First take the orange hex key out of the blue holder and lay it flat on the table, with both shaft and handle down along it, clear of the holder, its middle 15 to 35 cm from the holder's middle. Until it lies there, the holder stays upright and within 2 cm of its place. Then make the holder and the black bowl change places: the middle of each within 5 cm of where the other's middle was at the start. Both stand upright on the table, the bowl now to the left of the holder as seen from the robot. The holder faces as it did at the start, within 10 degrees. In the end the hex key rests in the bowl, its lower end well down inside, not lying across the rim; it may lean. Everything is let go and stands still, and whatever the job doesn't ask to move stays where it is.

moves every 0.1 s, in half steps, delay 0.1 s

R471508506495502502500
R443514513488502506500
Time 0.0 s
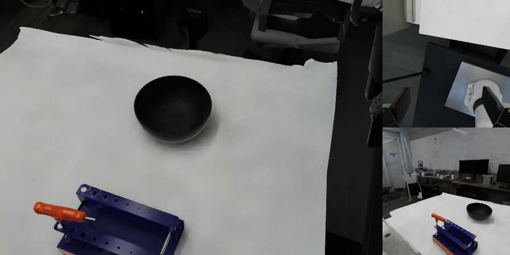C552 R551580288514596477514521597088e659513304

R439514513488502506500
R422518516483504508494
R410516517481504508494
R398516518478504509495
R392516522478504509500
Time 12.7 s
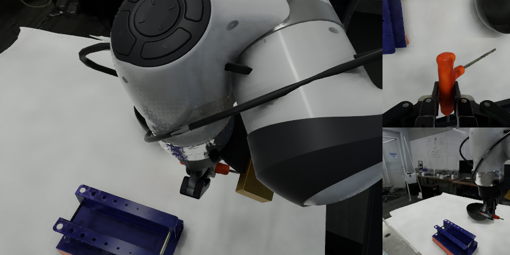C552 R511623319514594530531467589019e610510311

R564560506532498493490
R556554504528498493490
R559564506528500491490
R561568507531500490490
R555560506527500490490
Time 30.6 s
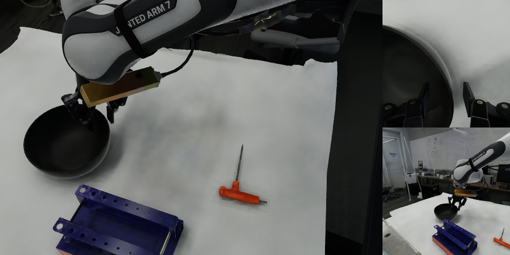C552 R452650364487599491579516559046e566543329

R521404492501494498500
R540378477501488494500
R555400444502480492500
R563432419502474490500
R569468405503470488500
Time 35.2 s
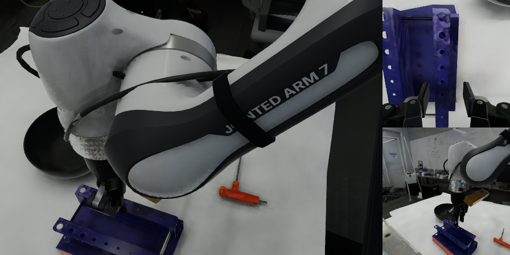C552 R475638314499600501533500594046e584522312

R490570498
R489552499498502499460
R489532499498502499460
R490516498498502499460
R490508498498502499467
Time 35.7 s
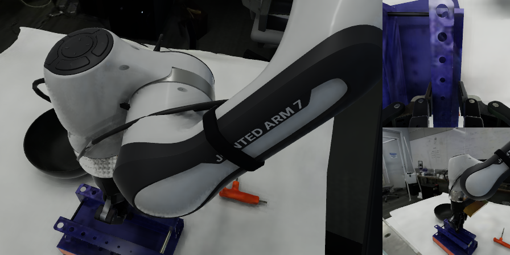C552 R475647314500600501533499594027e580525311

R490508498498502499477
R490508498498502499477
R490508498498502499477
R490508498
R490508498
R490508498
R490508498
R490478498
R492450498
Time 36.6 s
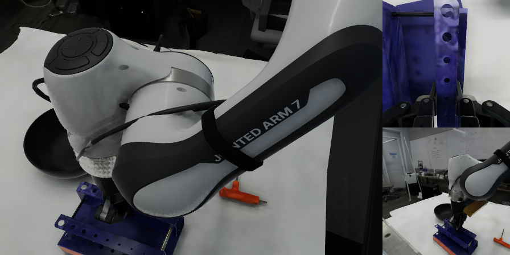C552 R475647314499600500533500594023e580525311

R496424500
R498398499
R503406499
R507422499
R514442498
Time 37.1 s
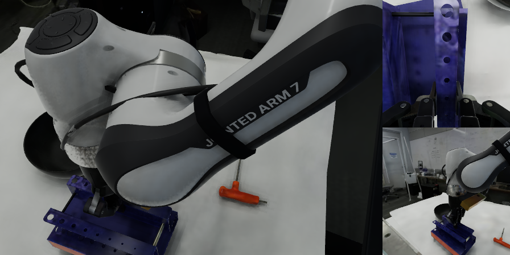C552 R472641314499600500534500594023e581525312

R516458499
R516462499
R516462499
R514462498
R514462498
R538462518
R559462539
R563462541
R578460550
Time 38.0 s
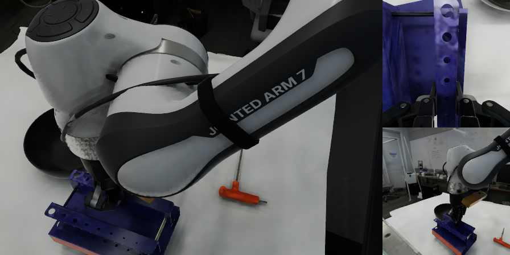C552 R474639316500600500534500594023e582523312

R585458554
R592458554
R590460562
R587462568499498506490
R584462571499498506490
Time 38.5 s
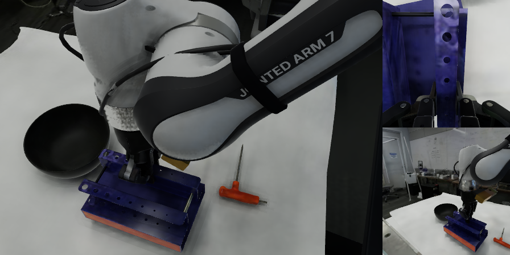C552 R486639327503600500535499594023e589519315

R575464575501498507490
R567464578501498507490
R559464577501498507490
R548464580499498506490
R538466584499496506490
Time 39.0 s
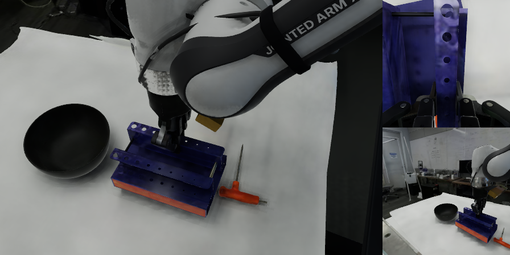C552 R496638343502600500535499594023e596516318

R531466585499496506490
R516466587499498506490
R506464587499498506490
R493464585502498505490
R481464588
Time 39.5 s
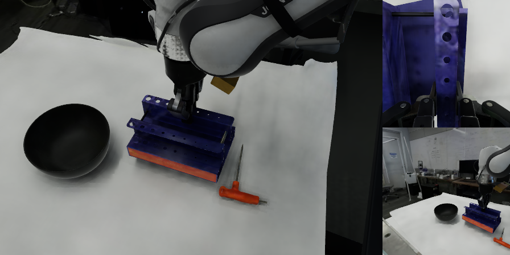C552 R501638360501600500535500594023e597516322

R473468591
R470470592
R473494580
R478510565
R483512541
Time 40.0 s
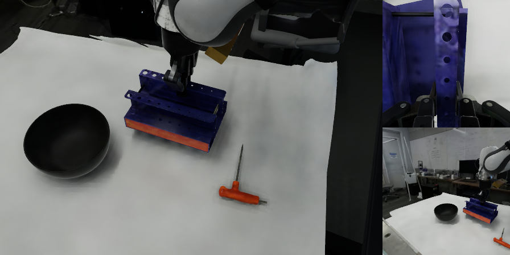C552 R498637377499600501535499594023e593518326

R486518520
R488514507
R488510501
R488502501
R488498501
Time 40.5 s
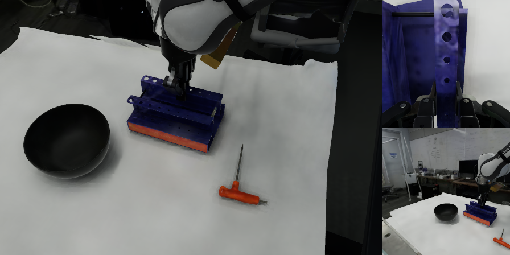C552 R497645381502600500535499594023e587522329

R488494501
R491494500
R493498501
R494500499
R494504499
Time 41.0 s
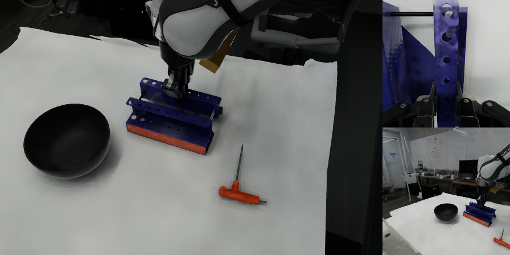C552 R496647381501600500535500594023e586523329

R494506499
R494506499501498503523
R494506499501498503523
R494506499501498503523
R496504498499498502515
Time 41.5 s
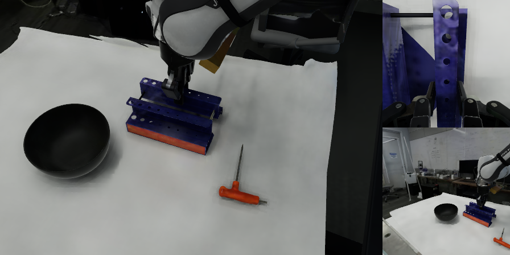C552 R496648381500600500535500594035e586524329

R496498498499498502506
R498494499
R498492499
R498492499
R498492499
R498492499
R499494497
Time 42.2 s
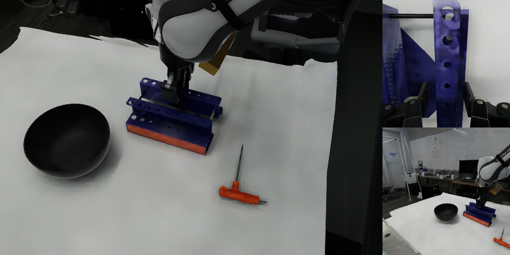C552 R496649381500600500535500594046e585524330

R501494498
R502496496
R503496499
R503496499
R503496499
R504496497
R502496496
R502496496
R504496497
R503496499
R503496499
R503496499
R504496497
R504496497
R504496497
R504496497
R504496497
R504496497
R504496497
R504496497
R504498497
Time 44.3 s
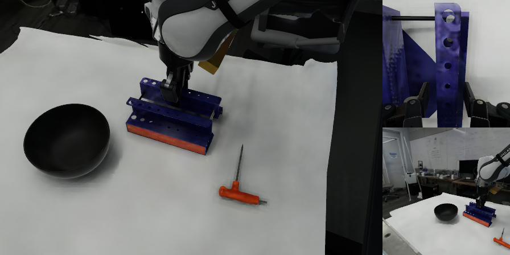C552 R495648381499600500534500594046e585524330

R504500497
R505500498
R505502498
R505502498
R505502498
R505468498
R505434498
R493412486498514499500
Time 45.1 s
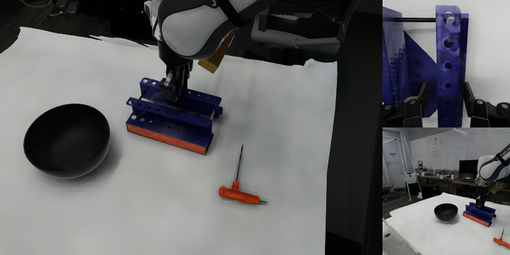C552 R495647381499600500534500594046e586523329

R486402473498526499500
R473428463496540498500
R464460454496548500500
R460490450496554498500
R457506451495556497500
